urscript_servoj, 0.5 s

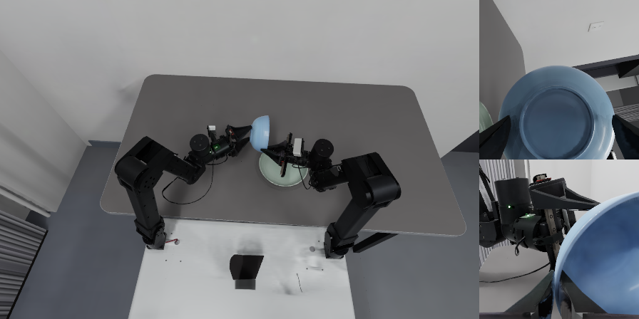R joints 16 95 27 76 -64 6, 286 -53 185, 19 98 2, 98 -19 -3, 4. L joints -32 101 33 74 25 -81, 344 6 191, 57 -82 7, -17 -4 98, 84. Camera -197 12 911, 52 2 -86, 6 -100 1
servoj([0.2861, 1.6633, 0.4626, 1.3295, -1.1174, 0.1073]) # right
rq_move(243) # right
servoj([-0.5609, 1.7591, 0.5702, 1.2866, 0.4383, -1.4138]) # left
rq_move(1) # left

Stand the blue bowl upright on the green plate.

servoj([0.2540, 1.5273, 0.4832, 1.0075, -1.1445, -0.0642]) # right
rq_move(255) # right
servoj([-0.5167, 1.7333, 0.5373, 1.2821, 0.4761, -1.4226]) # left
rq_move(0) # left
